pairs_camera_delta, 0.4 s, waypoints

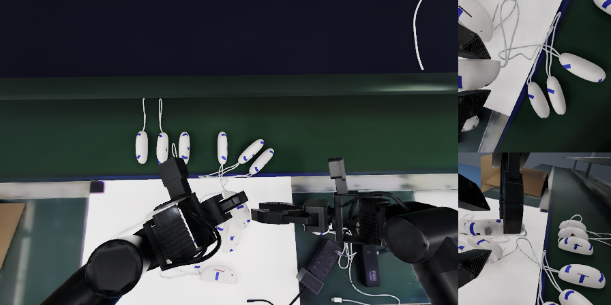R 72 144 614, -90 5 44, 43 -3 90, 52. L 15 123 636, 43 -3 90, 79 -47 -39, 41. Camera 752, 2 -20 -98

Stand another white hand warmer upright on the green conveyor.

R: position x=-1 y=-1 z=-2 rotation rx=+0.0 ry=-0.3 rz=+0.0 grip=-1 | L: position x=-1 y=-3 z=+0 rotation rx=+0.2 ry=+0.1 rz=-0.4 grip=-11
